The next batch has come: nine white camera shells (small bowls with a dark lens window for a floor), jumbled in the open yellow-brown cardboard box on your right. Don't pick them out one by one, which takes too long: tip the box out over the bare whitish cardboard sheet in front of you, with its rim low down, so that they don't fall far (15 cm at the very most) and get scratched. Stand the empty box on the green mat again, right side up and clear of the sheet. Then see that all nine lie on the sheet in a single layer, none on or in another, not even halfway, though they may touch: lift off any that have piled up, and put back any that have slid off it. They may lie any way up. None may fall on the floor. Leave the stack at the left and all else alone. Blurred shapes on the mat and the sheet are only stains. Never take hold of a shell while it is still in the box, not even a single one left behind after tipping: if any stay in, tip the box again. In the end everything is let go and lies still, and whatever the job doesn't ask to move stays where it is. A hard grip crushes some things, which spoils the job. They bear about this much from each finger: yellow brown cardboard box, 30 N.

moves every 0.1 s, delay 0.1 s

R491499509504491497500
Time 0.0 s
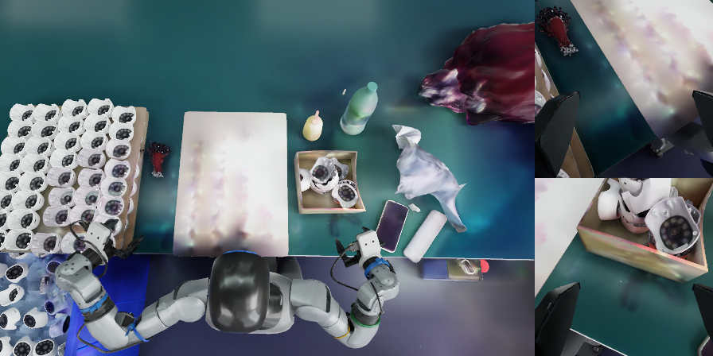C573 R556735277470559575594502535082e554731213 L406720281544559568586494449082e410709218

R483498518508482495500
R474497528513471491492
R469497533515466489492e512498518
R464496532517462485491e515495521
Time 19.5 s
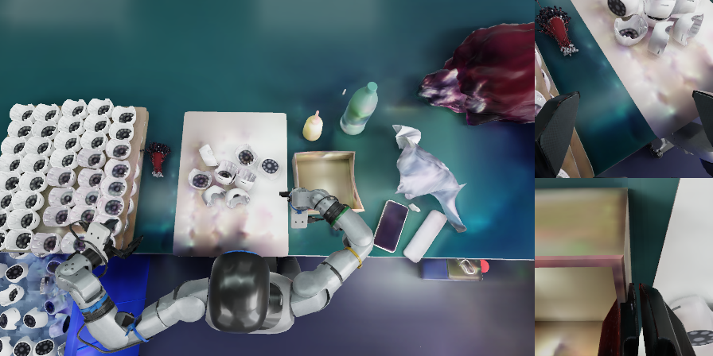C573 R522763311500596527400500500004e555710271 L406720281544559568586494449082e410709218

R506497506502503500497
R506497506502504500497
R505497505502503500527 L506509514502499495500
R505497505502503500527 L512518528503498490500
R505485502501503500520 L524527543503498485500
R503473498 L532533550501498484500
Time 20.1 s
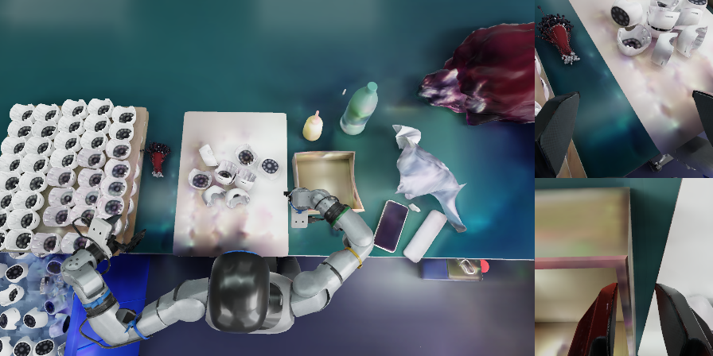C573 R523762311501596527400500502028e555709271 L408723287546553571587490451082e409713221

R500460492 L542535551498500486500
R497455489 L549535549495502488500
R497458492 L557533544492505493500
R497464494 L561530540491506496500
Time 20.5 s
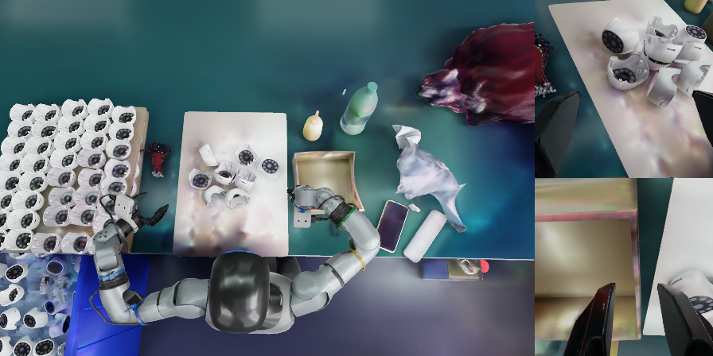C573 R524750310502596529400501503030e557704269 L421732306553544573585477452082e408719232

R497478497 L565531532489507503500e502498544
R499489498 L567529527489508509500e507498549
R499497499e500489498 L563530517488509519500
R499497500e500488498 L557531510488509525500
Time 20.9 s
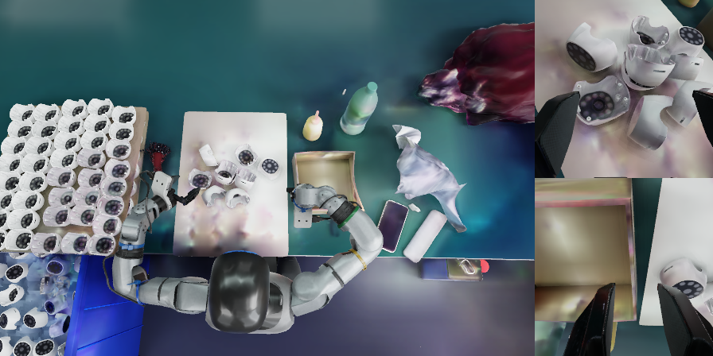C573 R523743308501596528400500502030e557700269 L442739320555551565582477448082e410720249

L539529501490507528500
R500503498 L524524497493506528500
L509514497497503518500
R500498501 L504505498499502509500
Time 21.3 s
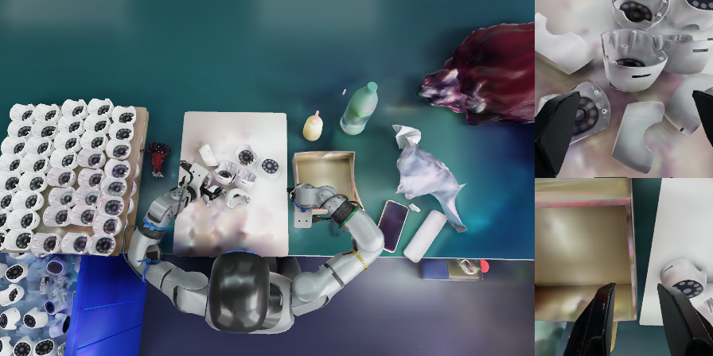C573 R523743308501596527400500503030e557697269 L456747322542572556582496443082e416721263

R500498501
L503496500
L504494501
L504494502
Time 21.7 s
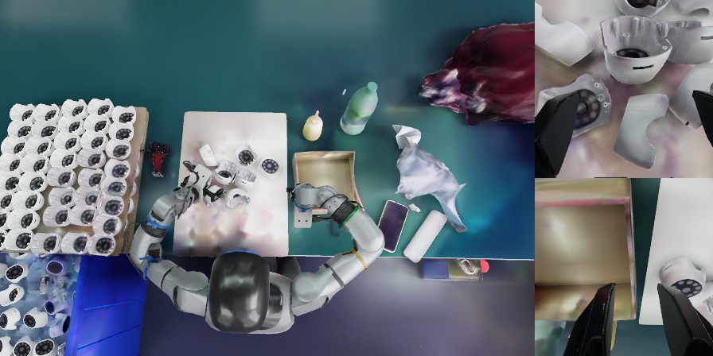C573 R523743308501596528400500502030e557697269 L455749321538575554582499443082e417721265

L503495502
L502497501
L501498501
hold
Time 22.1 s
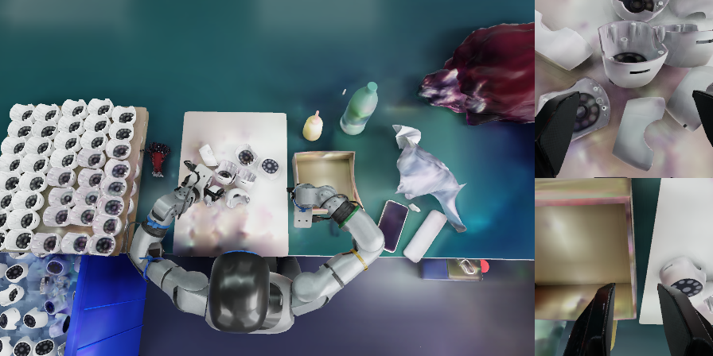C573 R523743308501596528400500503030e557697269 L456748321539574555582500442082e417721265

hold
hold
hold
L505504506
L511507512
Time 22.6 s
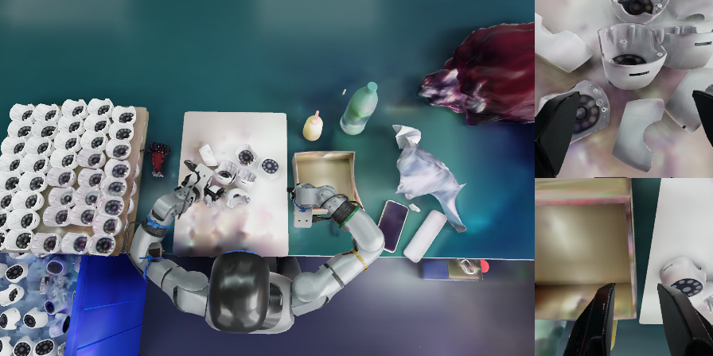C573 R523743308501596528400500503030e557697269 L457748322539574555581500442082e417721266

L512513516
L509516517
L507517515
L506516514
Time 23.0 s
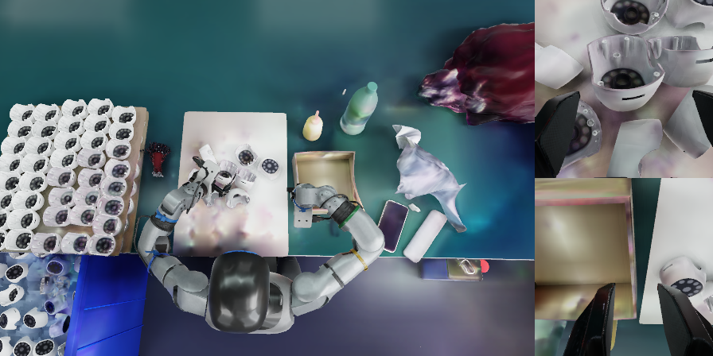C573 R523743308501596528400500503030e557697269 L461752326540574554581499441082e421723270

L504513512
L503510511
L501505507
L500502504
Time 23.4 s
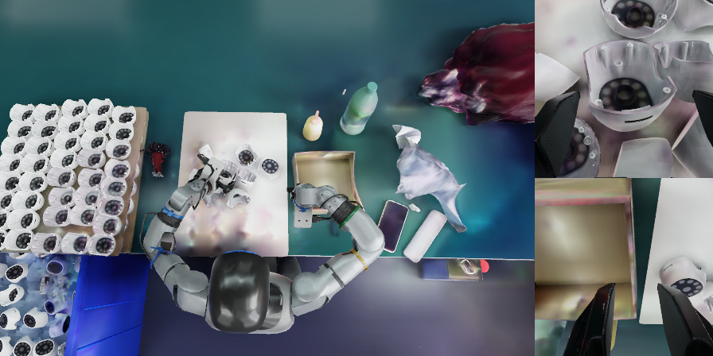C573 R523743308501596528400500503030e557697269 L463757329539574554581499442082e424724271

L500500502501500500460
L500500502501500500460
L500500502501500500460
L500500502500500500460
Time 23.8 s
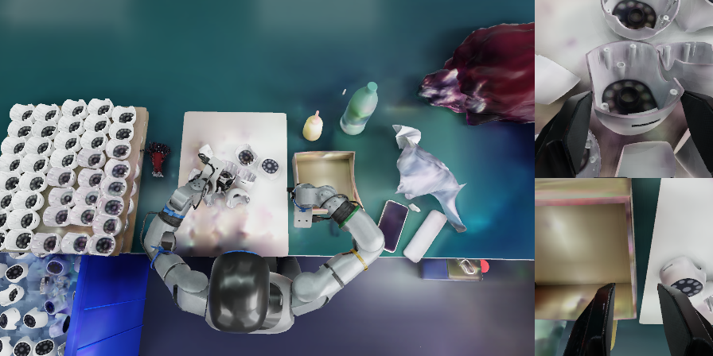C573 R523743308501596528400500503030e557697269 L463757330539574555581500442063e424724272

L499500501500500500460
L499500501500500500460
L500493500
L500487500
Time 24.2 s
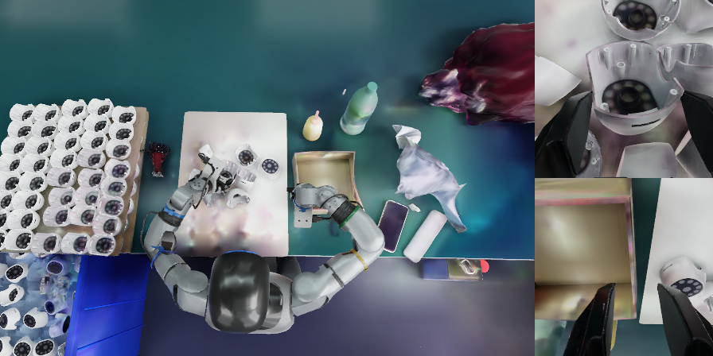C573 R523743308501596528400500503030e557697269 L463757330539574555581500442063e424724272

L500478499
L500472499
L500469499
L500469498
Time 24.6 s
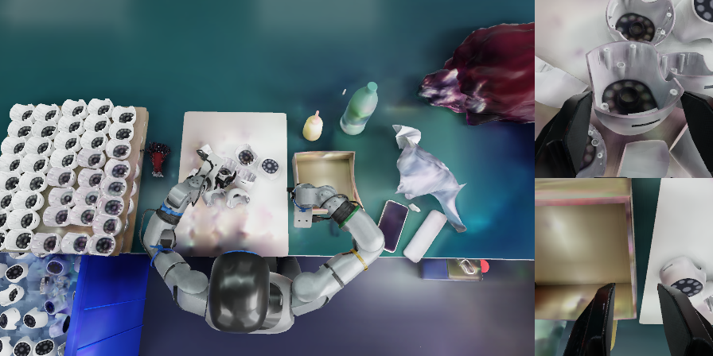C573 R523743308501596528400500503030e557697269 L463750331539574555581501442063e424721273

L500480498
L499492498e497491500
L499498499e496494499
hold
